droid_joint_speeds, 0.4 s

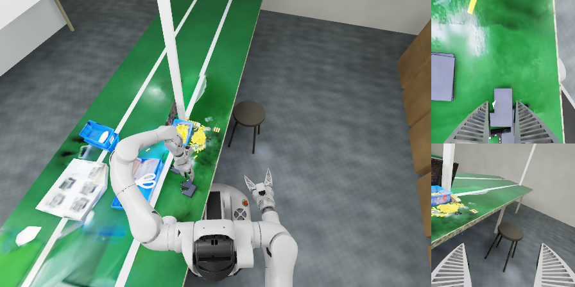R joints -154 5 4 -168 -20 -23 18, 370 -244 190, 94 4 -34, 14 -95 29, 118. L joints -27 33 135 -88 -145 60 18, 431 145 47, -14 -13 -98, -42 -89 18, 40. Camera -166 2 1334, 55 -2 -84, -3 -100 0

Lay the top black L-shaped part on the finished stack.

[0.00, 0.00, 0.00, 0.00, 0.00, 0.00, 0.00, 0.01, 0.02, 0.00, 0.00, 0.01, 0.01, -0.01, -0.01, 0.66]
